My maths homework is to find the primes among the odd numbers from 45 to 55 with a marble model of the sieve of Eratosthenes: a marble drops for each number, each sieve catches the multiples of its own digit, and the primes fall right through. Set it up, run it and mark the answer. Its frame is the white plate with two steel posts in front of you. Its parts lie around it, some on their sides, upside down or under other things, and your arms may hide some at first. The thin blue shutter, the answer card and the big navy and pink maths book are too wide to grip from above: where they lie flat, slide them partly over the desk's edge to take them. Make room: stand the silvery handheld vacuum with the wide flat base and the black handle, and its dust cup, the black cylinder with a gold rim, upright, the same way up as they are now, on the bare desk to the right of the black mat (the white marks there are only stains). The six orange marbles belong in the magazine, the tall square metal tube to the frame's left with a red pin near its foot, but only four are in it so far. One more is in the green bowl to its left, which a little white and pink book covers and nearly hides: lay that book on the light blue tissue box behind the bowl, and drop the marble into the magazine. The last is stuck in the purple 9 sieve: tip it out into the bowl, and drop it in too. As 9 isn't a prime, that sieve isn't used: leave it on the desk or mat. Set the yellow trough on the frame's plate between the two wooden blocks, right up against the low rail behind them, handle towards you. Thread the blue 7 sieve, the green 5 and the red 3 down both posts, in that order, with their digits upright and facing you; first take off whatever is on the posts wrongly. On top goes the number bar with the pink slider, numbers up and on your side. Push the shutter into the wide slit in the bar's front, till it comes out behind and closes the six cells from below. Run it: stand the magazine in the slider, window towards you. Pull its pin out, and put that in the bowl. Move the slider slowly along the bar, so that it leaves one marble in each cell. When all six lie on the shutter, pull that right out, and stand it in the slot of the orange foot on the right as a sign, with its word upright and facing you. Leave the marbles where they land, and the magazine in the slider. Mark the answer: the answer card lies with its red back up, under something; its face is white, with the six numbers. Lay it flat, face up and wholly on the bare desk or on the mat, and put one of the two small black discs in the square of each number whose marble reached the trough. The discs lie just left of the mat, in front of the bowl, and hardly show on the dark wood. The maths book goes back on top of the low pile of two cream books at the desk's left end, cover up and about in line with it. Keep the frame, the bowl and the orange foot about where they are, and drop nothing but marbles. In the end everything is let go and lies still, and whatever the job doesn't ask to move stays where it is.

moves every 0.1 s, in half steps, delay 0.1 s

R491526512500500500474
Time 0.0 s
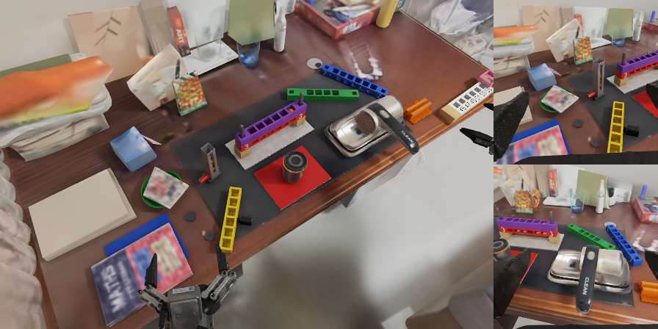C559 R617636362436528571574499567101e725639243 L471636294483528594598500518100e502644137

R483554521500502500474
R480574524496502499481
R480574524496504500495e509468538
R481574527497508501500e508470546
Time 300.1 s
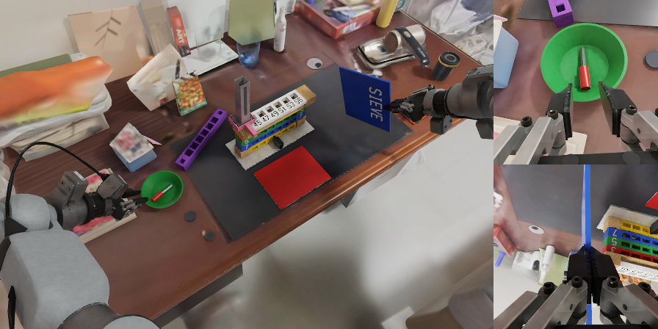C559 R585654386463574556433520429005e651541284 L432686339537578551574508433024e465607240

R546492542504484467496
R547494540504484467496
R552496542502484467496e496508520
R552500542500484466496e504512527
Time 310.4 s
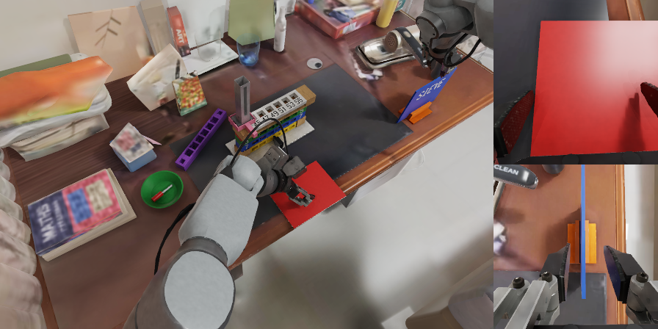C559 R628657417541587527555500416034e636563318 L539703354557576531555493417094e477597257

L505506482
L505506482
L505506481
L505506481
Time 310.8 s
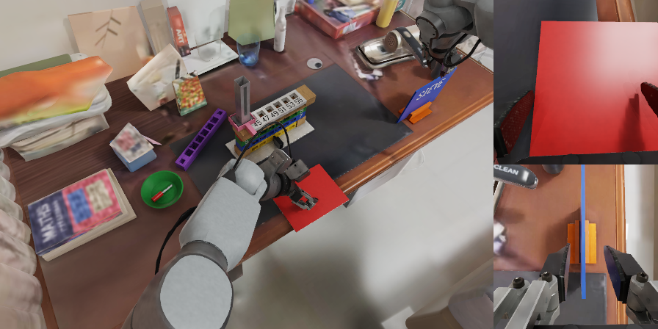C559 R628657417541587527555500416034e636563318 L541703352557576531555493417094e476596255

L505506481
L503506486
L499506491
L498506493
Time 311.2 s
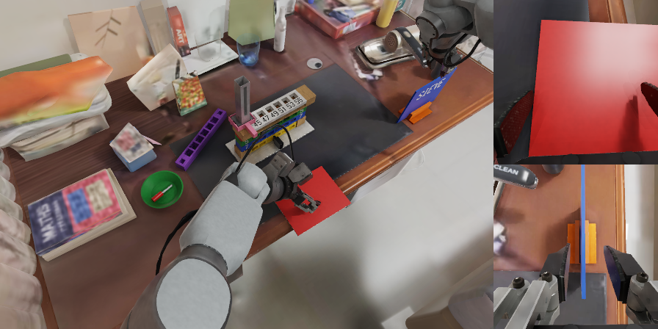C559 R628657417541587527555500416034e636563318 L542703350557576531555493417094e476596254

L498506493
L498506493
L498506493
L498506493
L498506495
L498506495
L498506495
L498506495
L498506495
L498506495
L498506495
L498506495
L498504495
L497504497
L503478493498498499500
L508450490499498497500
L540428485503490482460
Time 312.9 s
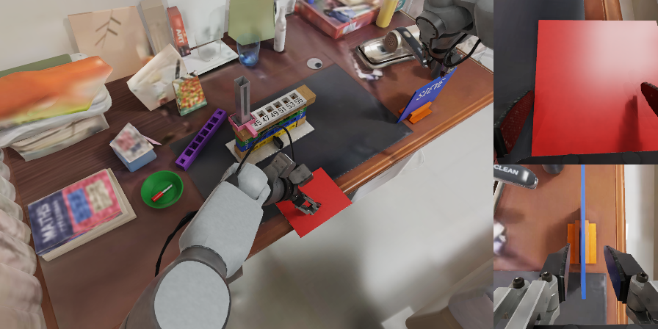C559 R628657417541587527555500416034e636563318 L542702348557577530555491417094e475595253

L567420483505482470460
L572438468501482470460
L568448468499486476466
L560452472499488480478
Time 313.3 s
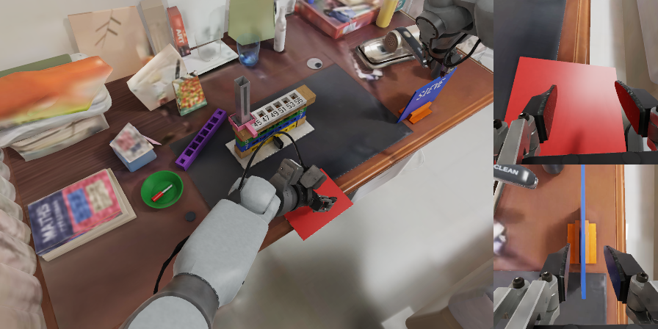C559 R628657417541587527555500416034e636563318 L553691342566566536562480424048e471594244

L558456471496486481488
L559458469495484481500
L560460467493486480500
L561464464489486483500
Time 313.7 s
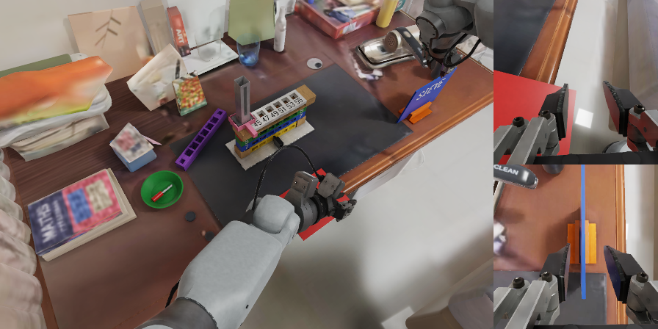C559 R628657417541587527555500416034e636563318 L565685335570559540566468432032e468595238

L559470463487484484500
L552472466488486487500
L552478466486484486500
L555482463484482485500
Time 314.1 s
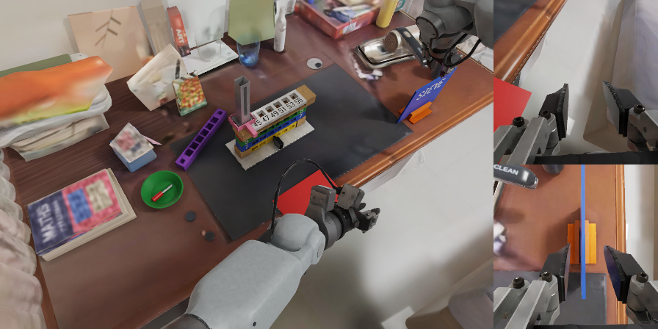C559 R628657417541587527555500416034e636563318 L575681327571556542569454444032e467596236

L547488467487488489500
L547494467485486488500e496520505
L551500468482482485500e497528514
L547500467488488487500
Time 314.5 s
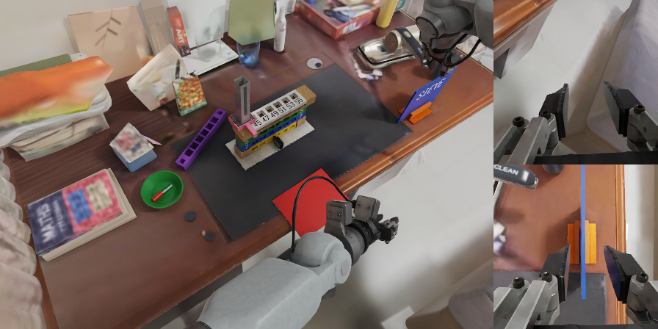C559 R628657417541587527555500416034e636563318 L585681320571555544570442459032e466598237

L543512472490486487500
L546522471488480482500
L538522470489486485500
L527528476492482482500
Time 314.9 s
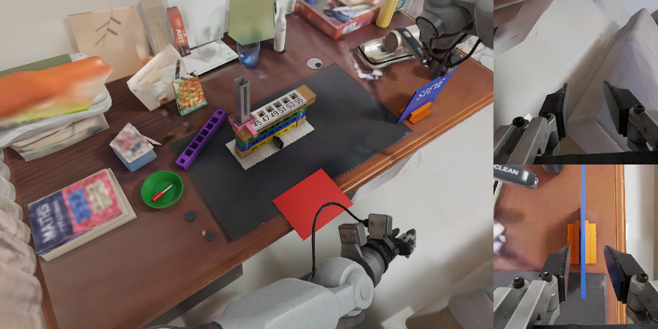C559 R628657417541587527555500416034e636563318 L594684313572551547567431472032e466605241

L519538484493474478500
L499546480492472476500
L478538491497470475500
L448526508499468476500
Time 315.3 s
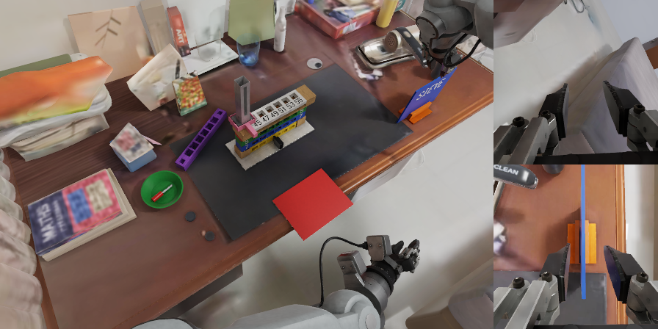C559 R628657417541587527555500416034e636563318 L596690310570541558559420485032e465618242

L433520513501470477500
L449510516502480488500e483544438
L445510519502482490500e486536437
L431494529504476484500
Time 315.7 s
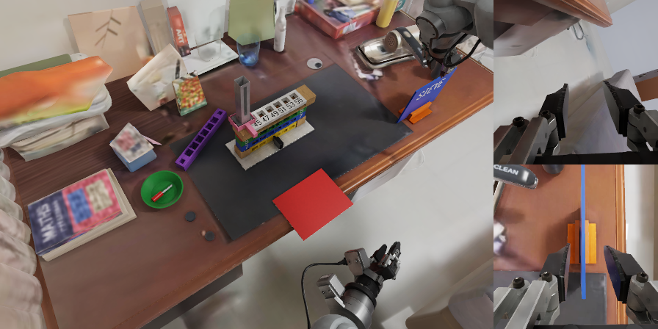C559 R628657417541587527555500416034e636563318 L586693310565532569549413494032e461629231

L426500529503476486500
L427500527505478487500
L422500530506476485500e496526432
L423504528503478486500e499526437
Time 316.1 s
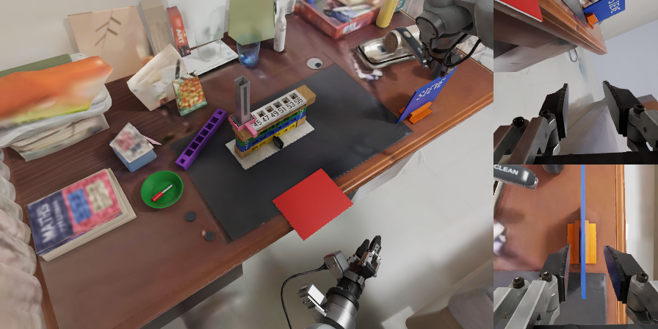C559 R628657417541587527555500416034e636563318 L574692314558522579539408498032e460633219

L423504528504478484500
L417502530507478483500
L423506528506480485500
L428520526507480483500
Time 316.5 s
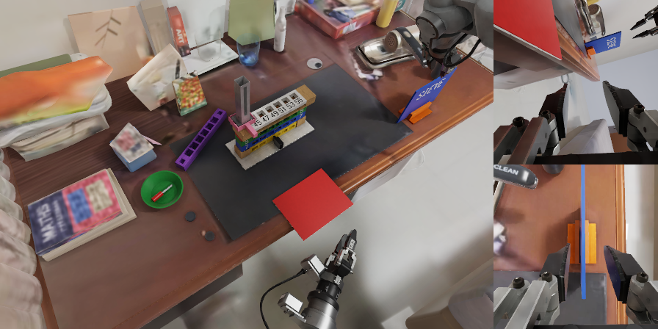C559 R628657417541587527555500416034e636563318 L560692317549513586527404499032e460637209

L437530523507482481500
L445540519504484484500e509542488
L466522515501490492500e507528488
L472518513502492494500
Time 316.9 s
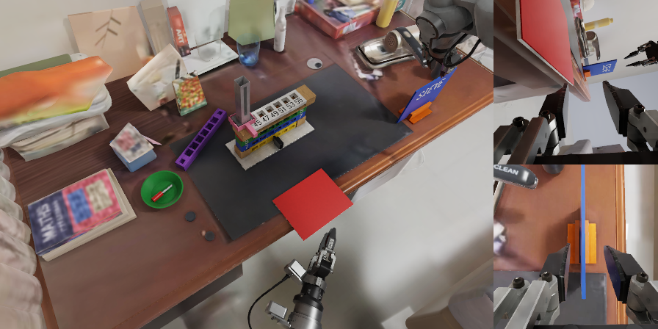C559 R628657417541587527555500416034e636563318 L551697320541504591514401498032e461643207

L471516514504492491500
L471524514503490493500
L476518512502492494500
L479514511502494494500
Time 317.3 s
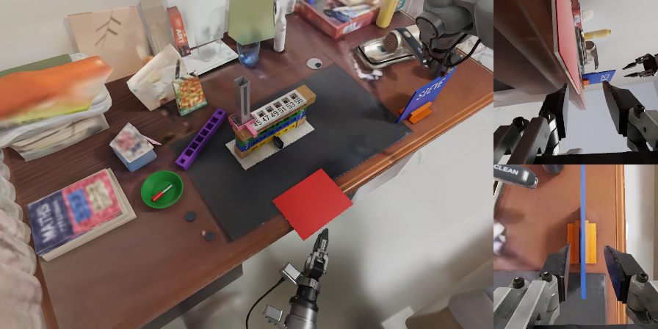C559 R628657417541587527555500416034e636563318 L547700321537500593508400497032e462647206

L478512513501494496500e506520490
L480512512501494496500e507522488
L479512511503494497500
L479512511503494497500
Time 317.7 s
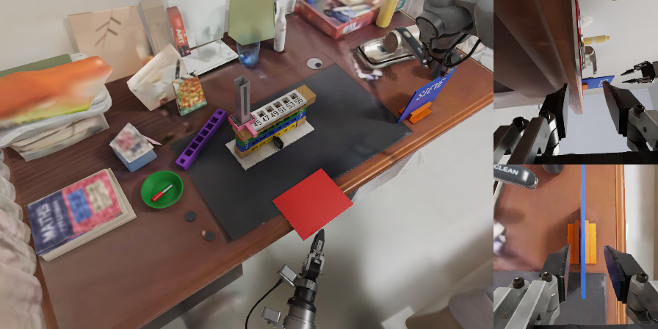C559 R628657417541587527555500416034e636563318 L545702321535498594503400496032e463651205

L483506511
L487502510
L490498509
L490500509
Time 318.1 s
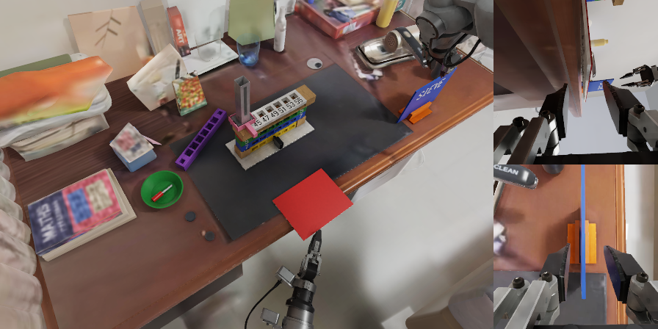C559 R628657417541587527555500416034e636563318 L544704321534496594502400495032e464652205

L490498509
L490498509
L490498509
L490498509
L490498509
L491500507
L494500504
L497500503
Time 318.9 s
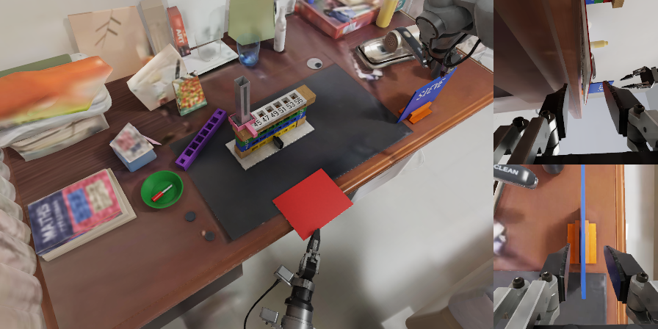C559 R628657417541587527555500416034e636563318 L543703322533496594502400495032e464653206

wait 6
L511500515502496501500
L520500527506492502500
L526498527506492502500
L520502521504492501500e519542507
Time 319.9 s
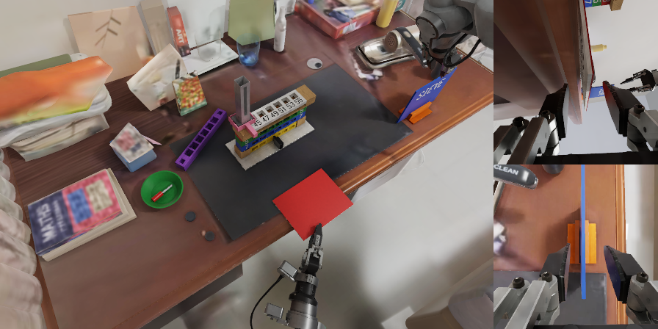C559 R628657417541587527555500416034e636563318 L545703326529494596504400493032e465656209

L513500511e516534491
L505502508
L502500511
L505500515
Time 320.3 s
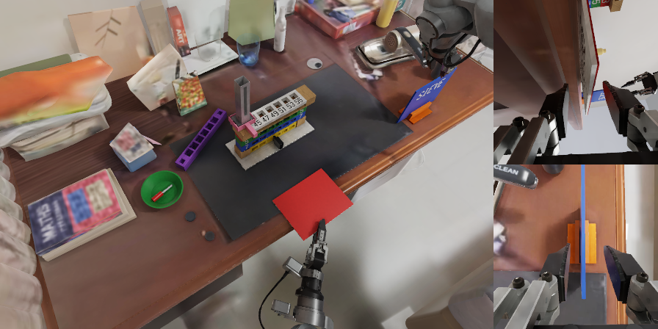C559 R628657417541587527555500416034e636563318 L548703329526493596505400492032e468661210

L505498515e508516495
L503498514e510518491
L502500511
L503500508
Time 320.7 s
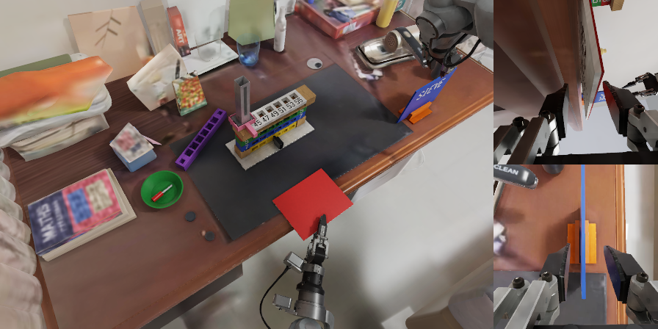C559 R628657417541587527555500416034e636563318 L548703332526493596505400492032e469663210

L503500503502500501469
L500500500502500501469
L501500498500500500479
hold
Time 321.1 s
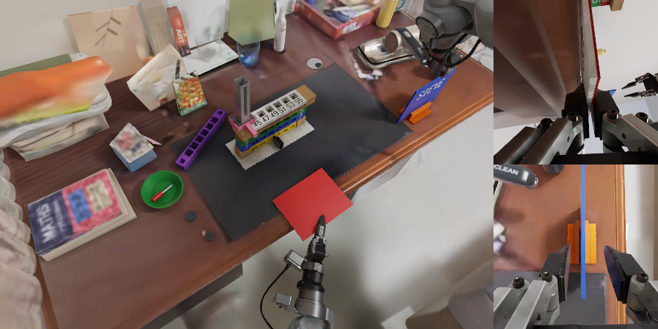C559 R628657417541587527555500416034e636563318 L548703333526493596505401491003e469664210

hold
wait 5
L496472499
L493446497499500504498
L470438495497500514498
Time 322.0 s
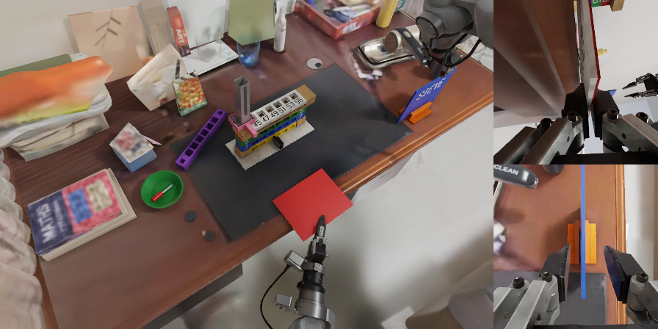C559 R628657417541587527555500416034e636563318 L548701333526495596505400493003e468662209

L450448489494500521498
L450462489493500519498e481444450
L453464488493500519498e487446446
L442464488491500522498
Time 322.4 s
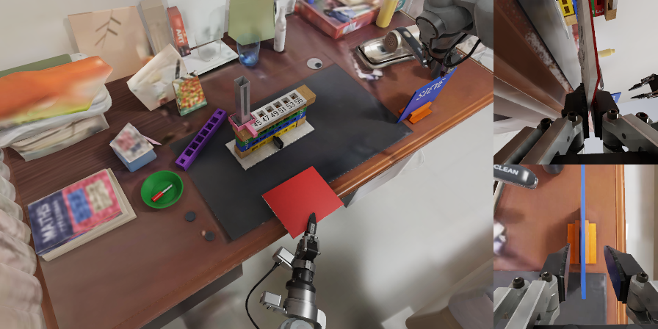C559 R628657417541587527555500416034e636563318 L539693330526504596518402499003e463649201

L443464491494500521498
L443462491496500522498
L440466488492500525498
L441464492493500523498
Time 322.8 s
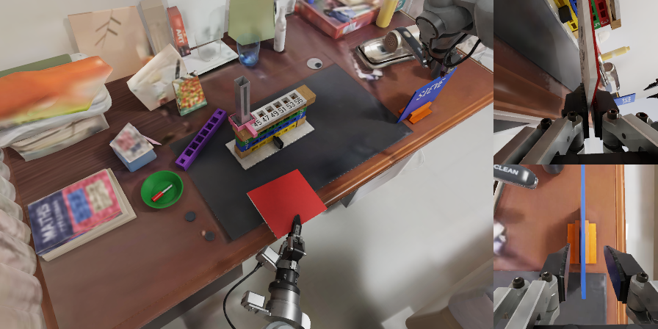C559 R628657417541587527555500416034e636563318 L528689327525515596534406506003e462638190

L443460493493500523498
L438462489492500525498
L442462490493500523498
L441464492493500523498
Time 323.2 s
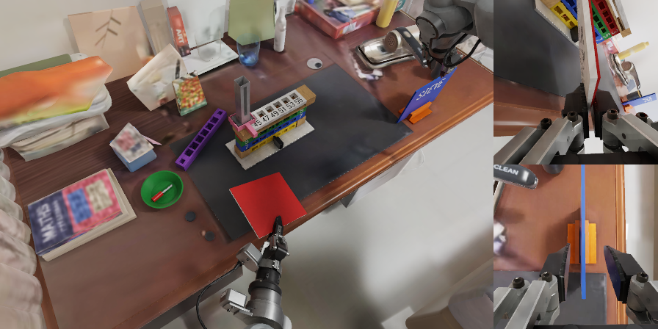C559 R628657417541587527555500416034e636563318 L515684324521526594548414513003e464628179

L437462491492500525498
L439464491493498523498
L441464492493500523498
L437464491492500527498
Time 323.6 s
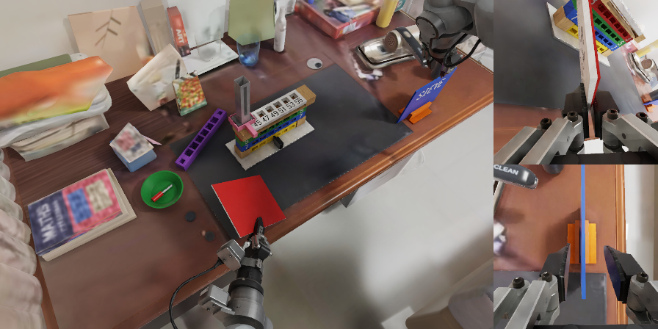C559 R628657417541587527555500416034e636563318 L504679322517536592561423519003e468622170

L436464492492498525498
L436464492493498523498
L431464490492500525498
L432466493493500523498
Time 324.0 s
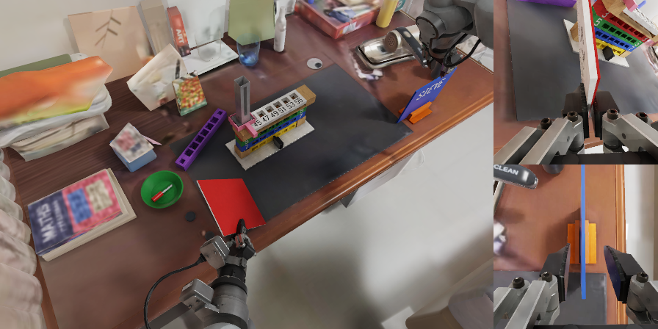C559 R628657417541587527555500416034e636563318 L493675319510546588573436525003e471620164

L432464493492498525498
L429464490492498527498
L435464492493498523498
L435466492493498523498
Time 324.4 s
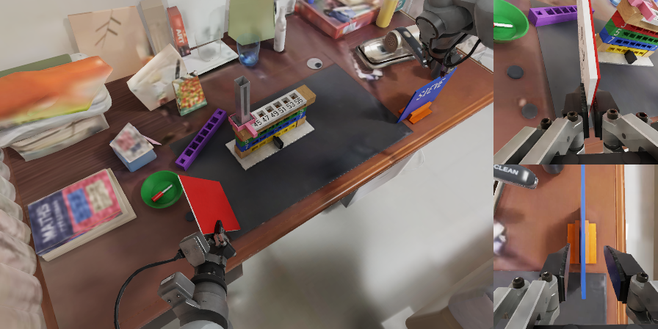C559 R628657417541587527555500416034e636563318 L480670316502553585583452529003e473619161

L431464490492500527498
L435466490493498523498
L433464491493498523498
L430466488490500526498
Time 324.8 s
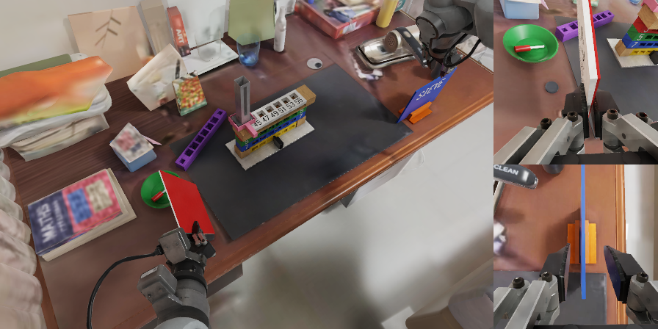C559 R628657417541587527555500416034e636563318 L468665313492558581589468532003e473619160

L435464492493498523498
L436466492493498523498
L433466489491500524498
L437466491491498522498
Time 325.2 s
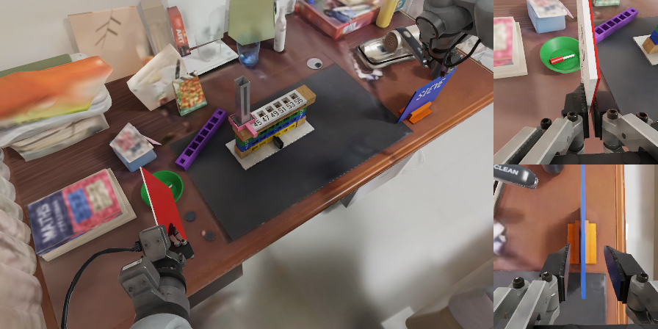C559 R628657417541587527555500416034e636563318 L455660310482563576593486533003e473619161

L438464493491498522498
L435466490491500524498
L440472489491500522498
L461486491481526542498
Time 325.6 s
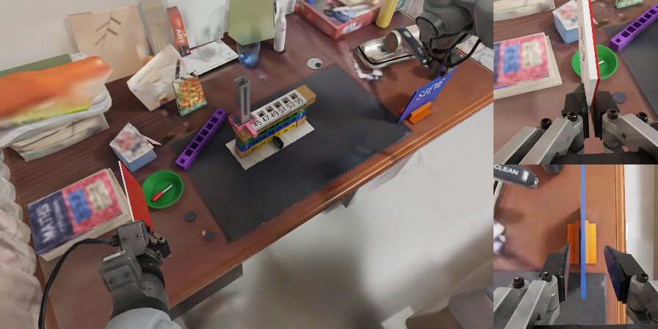C559 R628657417541587527555500416034e636563318 L444654308471563572594503534003e472616162

L486494499472550562498
L499506497468558567498
L501504498468558565498e515428506
L481524482479528550498e523422501
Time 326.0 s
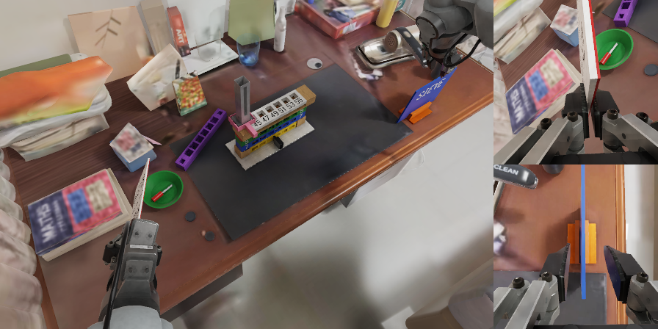C559 R628657417541587527555500416034e636563318 L441653308469563571588547497003e474604162

L467546468490500537498
L484548470494496521498
L487546472494496521498
L470542467497494531498e506466511
